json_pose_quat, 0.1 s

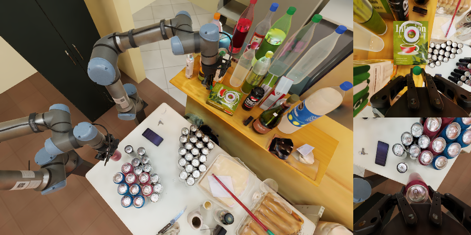R 273 -49 250, -1 0 -100, 41 -91 0, 66. L 486 543 456, 21 4 -98, 20 -98 0, 27. Camera 710 6 1180, -28 34 -90, 75 66 1
{"right": {"position": [0.273, -0.049, 0.250], "rotation": [0.001, 0.978, 0.210, -0.003], "gripper": 0.066}, "left": {"position": [0.486, 0.543, 0.456], "rotation": [0.009, -0.989, -0.100, -0.106], "gripper": 0.027}}

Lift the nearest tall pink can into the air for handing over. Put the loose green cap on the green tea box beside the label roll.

{"right": {"position": [0.273, -0.049, 0.311], "rotation": [-0.001, 0.978, 0.210, -0.002], "gripper": 0.026}, "left": {"position": [0.529, 0.535, 0.445], "rotation": [0.008, -0.989, -0.099, -0.105], "gripper": 0.000}}
